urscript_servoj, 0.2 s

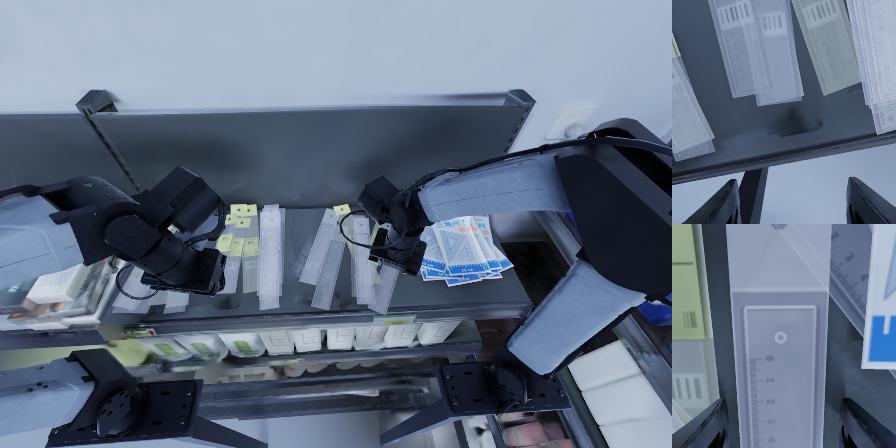R joints 35 97 50 -37 9 60, 253 -167 16, 18 -7 -98, -43 -90 -1, 55. L joints -37 64 45 -59 -6 -26, 175 201 111, 23 -4 -97, -18 -98 0, 55. Camera -89 -1 573, 64 -6 -77, -6 -100 3
servoj([0.6076, 1.6929, 0.8747, -0.6448, 0.1603, 1.0464]) # right
rq_move(111) # right
servoj([-0.6529, 1.1111, 0.7899, -1.0376, -0.1124, -0.4613]) # left
rq_move(113) # left

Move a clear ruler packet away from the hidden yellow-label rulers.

servoj([0.6094, 1.7022, 0.8455, -0.6008, 0.1635, 1.0549]) # right
rq_move(126) # right
